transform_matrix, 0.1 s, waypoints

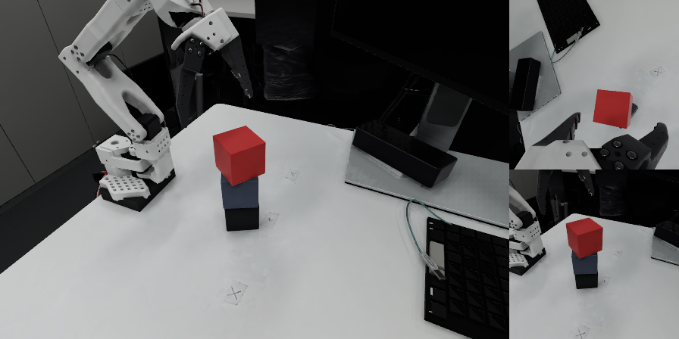R 173 11 198, 58 6 -81, -42 -84 -36, 78. Camera 326 -288 353, -31 72 -62, 92 39 -1
matrix: 0.702 -0.417 0.578 0.173 -0.545 -0.836 0.059 0.011 0.459 -0.357 -0.814 0.198; gripper: 0.078

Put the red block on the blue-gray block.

done
